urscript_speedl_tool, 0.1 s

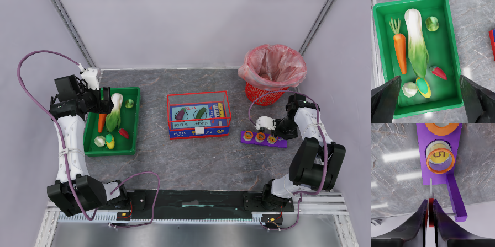R 409 860 412, -6 100 7, 14 -7 99, 7. L -350 691 489, 10 65 76, 99 0 -14, 81. Camera 949, -2 87 49, 100 3 0

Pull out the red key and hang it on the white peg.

speedl(in_tool([-0.006, 0.043, 0.013, -0.25, -0.06, 0.06]), a=5) # right
rq_move(255) # right
speedl(in_tool([0.000, 0.000, 0.000, 0.00, 0.00, 0.00]), a=5) # left
rq_move(2) # left
